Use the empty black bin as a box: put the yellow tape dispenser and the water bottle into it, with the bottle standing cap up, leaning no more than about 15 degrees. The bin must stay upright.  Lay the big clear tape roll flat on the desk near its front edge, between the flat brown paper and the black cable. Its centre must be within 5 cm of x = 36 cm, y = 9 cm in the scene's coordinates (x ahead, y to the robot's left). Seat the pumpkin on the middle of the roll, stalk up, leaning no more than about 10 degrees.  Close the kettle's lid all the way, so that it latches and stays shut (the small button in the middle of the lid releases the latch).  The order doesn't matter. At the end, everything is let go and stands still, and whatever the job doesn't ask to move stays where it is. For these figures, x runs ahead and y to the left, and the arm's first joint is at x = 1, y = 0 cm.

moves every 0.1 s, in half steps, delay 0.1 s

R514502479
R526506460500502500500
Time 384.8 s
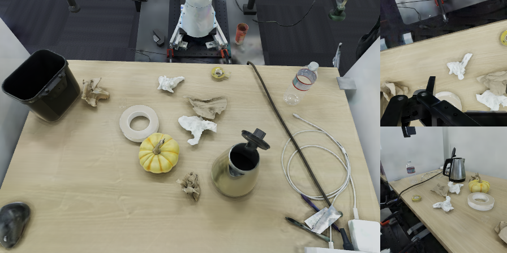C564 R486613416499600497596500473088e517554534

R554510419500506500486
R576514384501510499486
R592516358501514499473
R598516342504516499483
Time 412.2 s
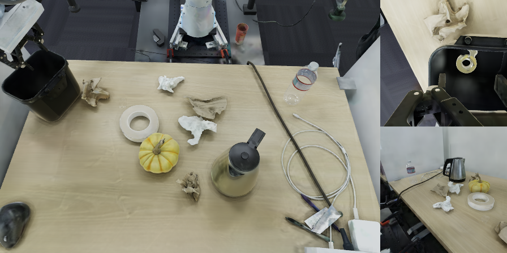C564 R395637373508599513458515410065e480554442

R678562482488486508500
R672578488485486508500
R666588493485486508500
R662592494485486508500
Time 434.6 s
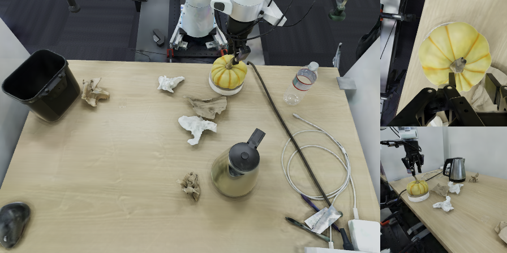C564 R538652392500600499528499404042e516537499

R594412491504502502509
R623434481505504503509
R646460471505506503512
R656480462508506503505
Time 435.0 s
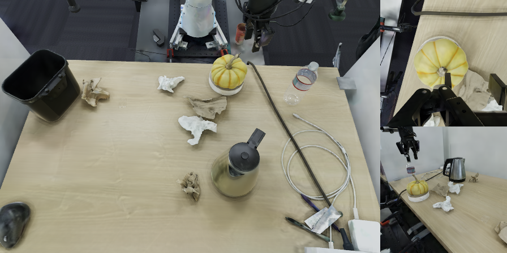C564 R552636389501600496530496405052e516538501

R661498458511508503507
R661508452511508503500
R656516449510506505500
R647518448510506505500
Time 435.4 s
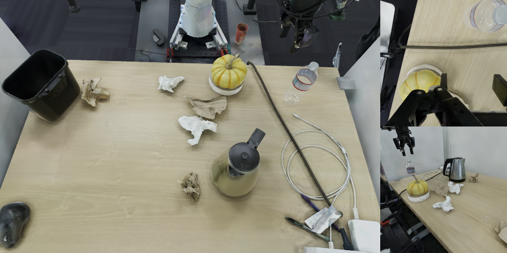C564 R580631382502600496528496404060e521536486

R620518457508506506500
R595516463508506506500
R555514475507506507500
R526512487505504506500
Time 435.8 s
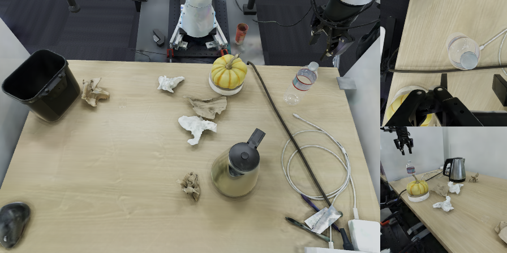C564 R596632377503600498528497404060e524537473

R504510496504504507500
R496510501504504507500
R493508507502504509500
R493510507502504509500
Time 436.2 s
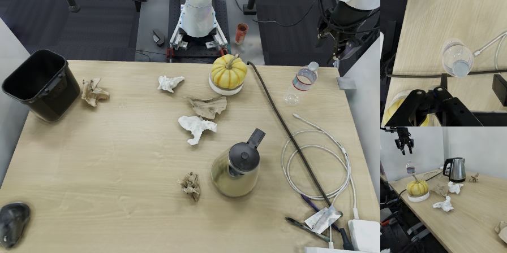C564 R598632375503600499527499404060e524538468

R494510505503502506500
R497508503
R497504500
hold
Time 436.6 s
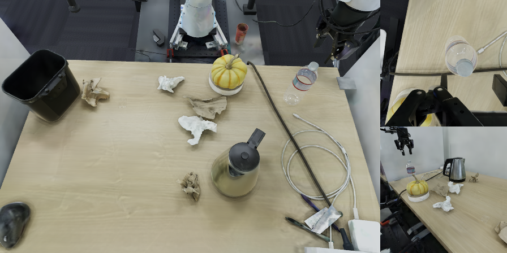C564 R598634376500600500526500403060e525538467

hold
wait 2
R497522497
R499546496
R499568496
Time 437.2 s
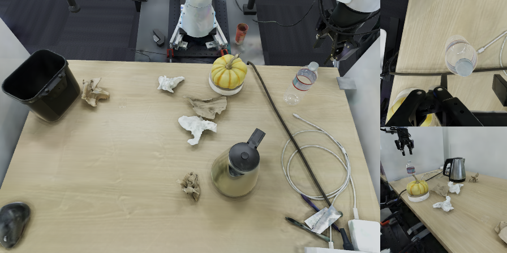C564 R598634376500600501526501403060e525538466

R502582496
R503576497
R503564497
R503540500495500497500
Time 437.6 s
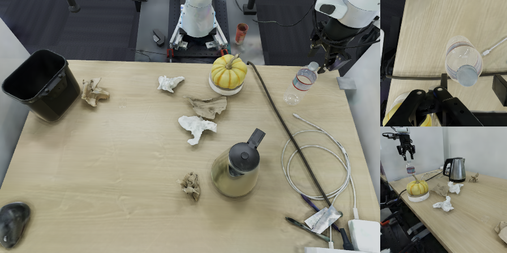C564 R597644375499600503526503403060e525539462

R503522500493500498500
R500508503493500498460
R498502504493500498460
R498502504495500497460
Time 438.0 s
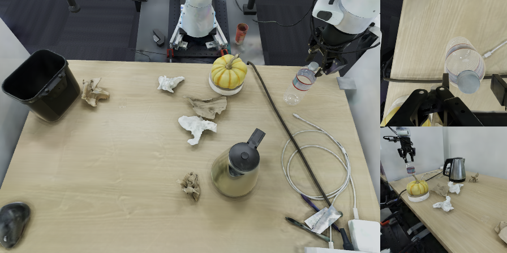C564 R597647375498600503526503403052e526540460

R497502503495500497460
R497502503495500497463
R497502503495500497472
R497502503495500497473
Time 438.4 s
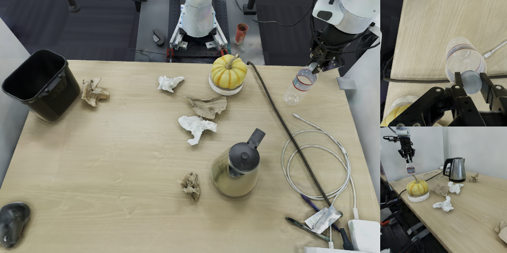C564 R598647375498600503526503404027e526540460

R497502503495500497473
R497502503495500497473
hold
hold
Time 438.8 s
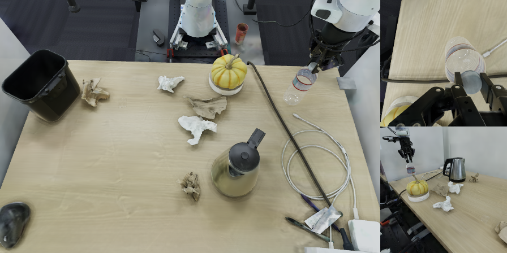C564 R597647376499600500526500403027e525539462

hold
hold
hold
hold
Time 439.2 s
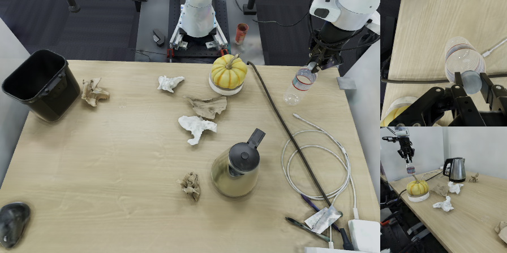C564 R597647376500600499526499403027e525539463

hold
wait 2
R503476500
R503450500
R494416500
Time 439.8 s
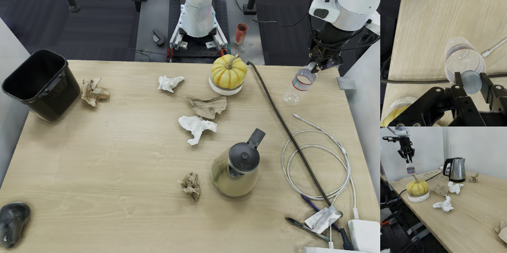C564 R597647376500600500526500403027e525539463

R489382499
R448364501
R409360504
R368376506
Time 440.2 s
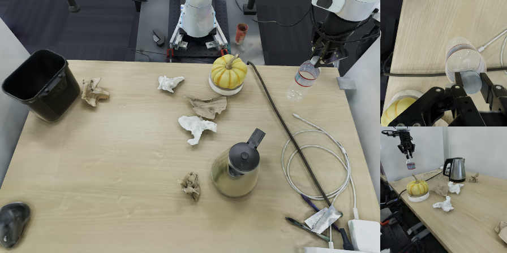C564 R594637374502600499526499403027e524538468

R340392507
R325412512
R319426517500500506490
R320436522
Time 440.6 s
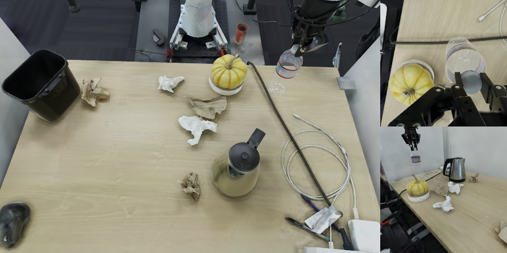C564 R571624371501600499526499403027e520536479

R325440523
R326442525
R326444522
R326444519
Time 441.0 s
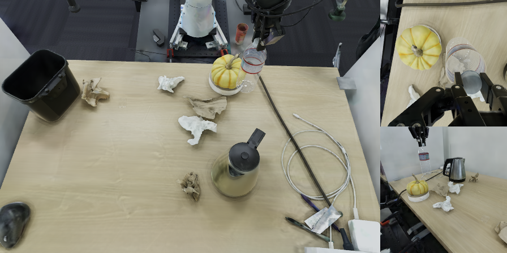C564 R544618371501600498526498403027e517536488

R325446518
R324448516501500507490
R324448513502500509490
R324450513502500509490
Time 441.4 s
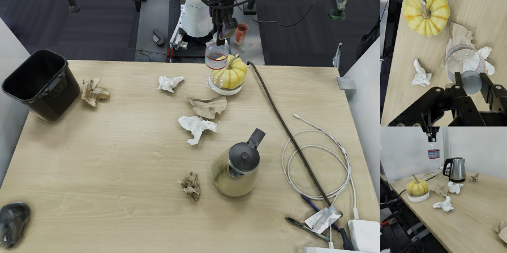C564 R514613371501600497526497403027e515536493

R325448512502498509490
R324444508504498507490
R324440505504500507490
R323442501505500506490
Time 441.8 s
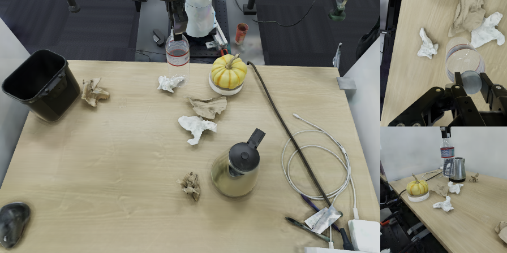C564 R491610372500600495526495404027e513536493

R322444496507500507490
R321448492507500507490
R319450490508500506490
R318452489508500506490
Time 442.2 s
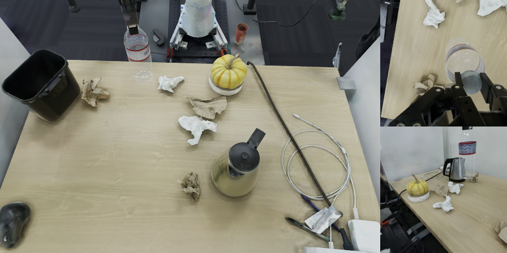C564 R461606372499600493526494404027e509535486

R318452489508498506490
R317452487508498506490
R319454488508500503490
R320456485508500503490
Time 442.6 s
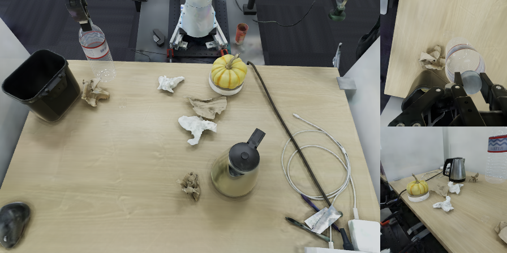C564 R433603372497600493526495404027e503536475

R323460482508500500490
R323464479507500499490
R321468478507498499490
R330474475507498499490
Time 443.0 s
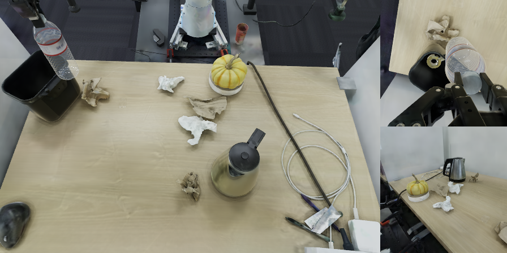C564 R406601372496600494525495403027e494541461

R340478475507498499490
R377482476507498499490
R408482478506498500490
R449480482
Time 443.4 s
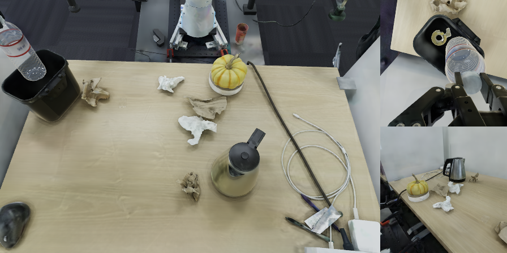C564 R387602370496600494526495403027e484548449

R478476485
R498472491
R504470496
R506472500
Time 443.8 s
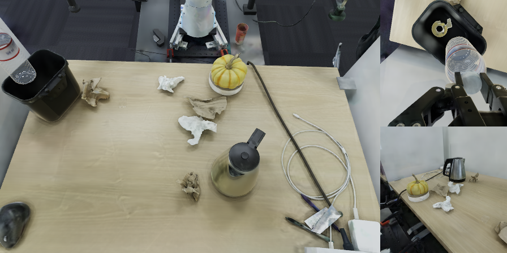C564 R382602368495600495526497404027e479553445

R505474503
R504478502
R501482499
R500486497
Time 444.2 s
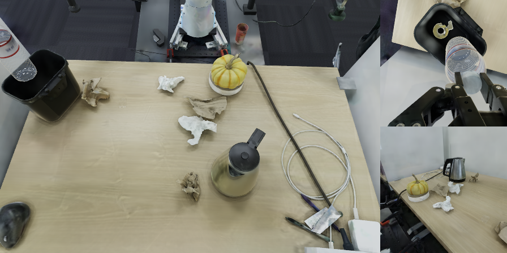C564 R382600369496600496526497404027e478553444

R502492496
R502498496
hold
hold
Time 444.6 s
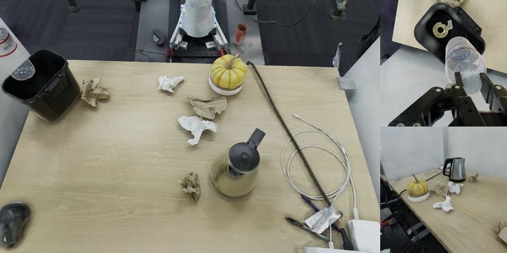C564 R382599368496600496527498404027e477554444

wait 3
R496524498501502499490
R492550497
R489586494504502496490
R488614492505502493490
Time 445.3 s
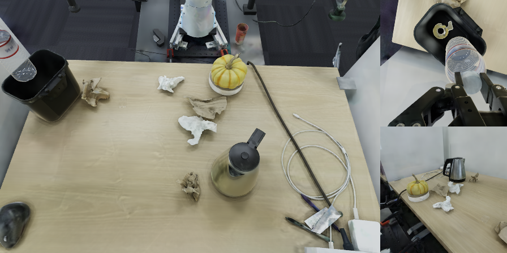C564 R382603368498600498526499404027e476555442

R488630489503502495490
R491636490
R491630484
R497624479
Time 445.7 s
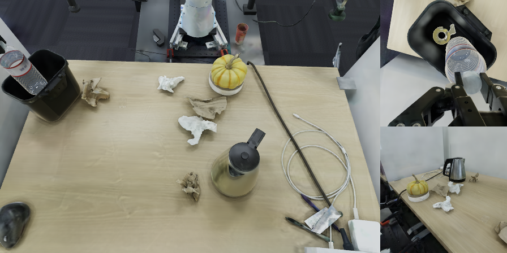C564 R380620367501600501525501403027e475558440

R498606477
R500590479
R499570484
R502554490
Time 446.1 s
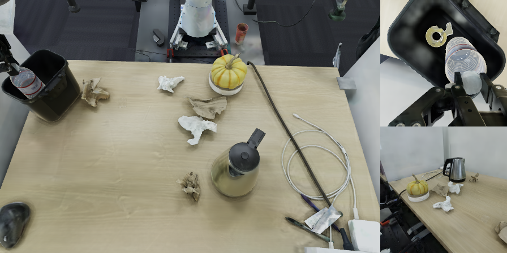C564 R379637363501600501525500403027e473561437

R502532496
R504516499
R506506500
R506502500
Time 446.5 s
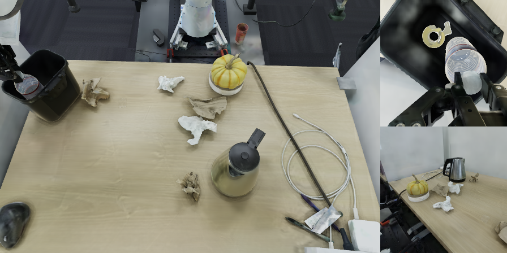C564 R378642362501600501525500403027e472563436

R506502500
R506502500
R507502502
R510500505
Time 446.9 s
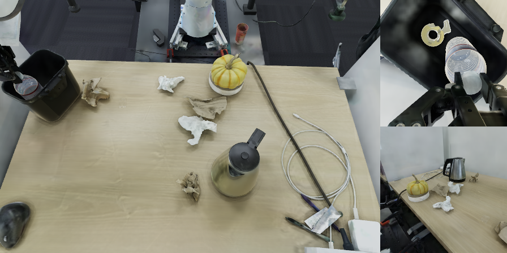C564 R378642362500600500525500403027e473563436

R510496505
R505494506
R503494506
R498498504
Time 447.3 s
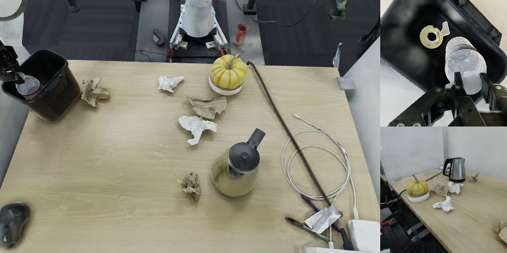C564 R380642362500600499525499403027e474561436

R496500504
R496502501
R497502500
R497502497
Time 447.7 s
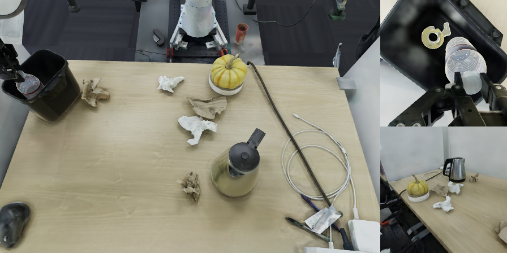C564 R380642363500600499525499403027e474561437

R497502497
R496502498
R496502498
R496502498
R496502498
R496512498
R496524498
R496528498
R499530499
R500520500
R501510499
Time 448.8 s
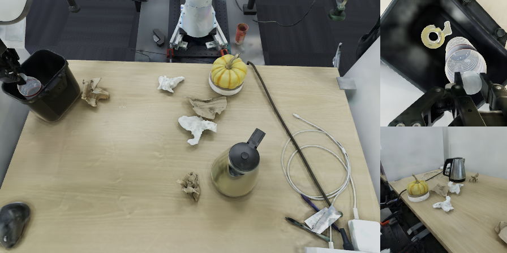C564 R379645362500600499526500403027e474562436

R503510500501500499531
R503510500501500499531
R503508500501500499531
R503508500501500499522
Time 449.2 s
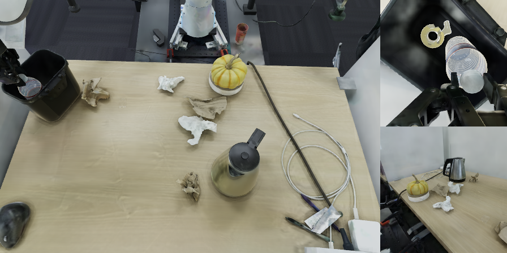C564 R379645362499600499526500403041e474562436

R503480500501500499513
R503452500
R515408514501500499519
R530376527503500497519
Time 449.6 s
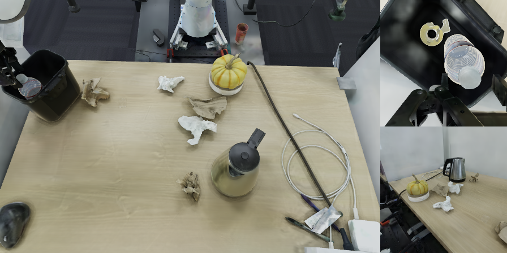C564 R378642362499600499526499403060e474561437

R544380543504500496526
R552400552504500496517
R544442543506502497508
R534480534507502496500
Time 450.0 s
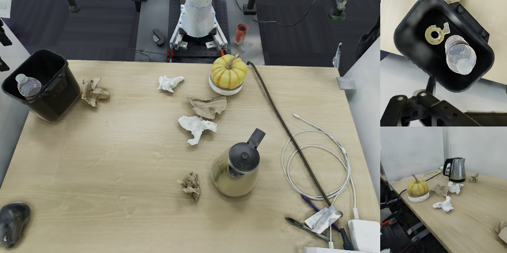C564 R382623365498600497527497404088e478555441

R526504525507502496500
R519514521507502496500
R515512519507502496500
R513508518506502497500
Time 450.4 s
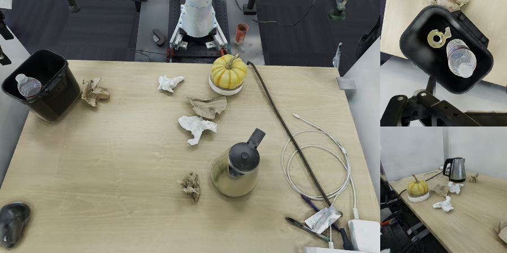C564 R384623366499600497527498404088e479553443

R511502515506504497500
R509498510
R507496505
R504498502
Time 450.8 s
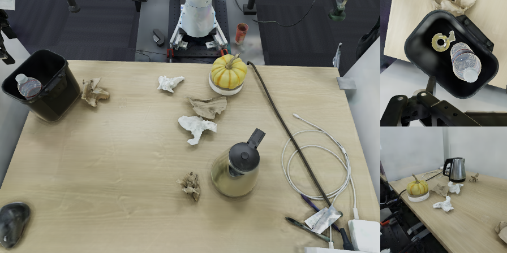C564 R385623368500600500526500404088e479553443

hold
hold
hold
hold
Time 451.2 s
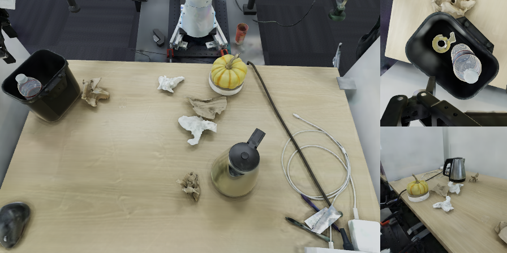C564 R386623369500600500526500403088e480553443

hold
hold
hold
hold
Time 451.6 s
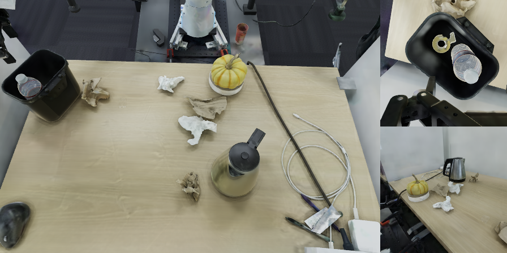C564 R386623369501600500525500403088e480553443

hold
hold
hold
hold
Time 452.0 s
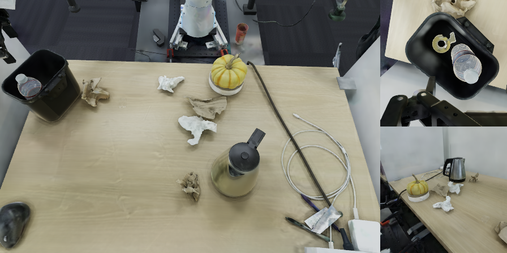C564 R386623369501600500525500403088e480553443

hold
hold
hold
hold
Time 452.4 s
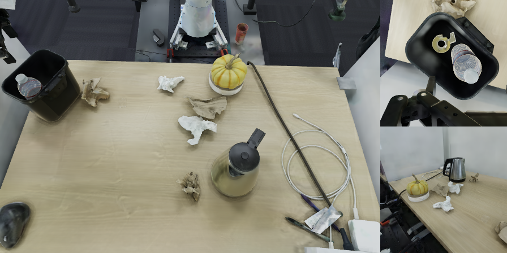C564 R386623369501600500525500403088e480553443

done
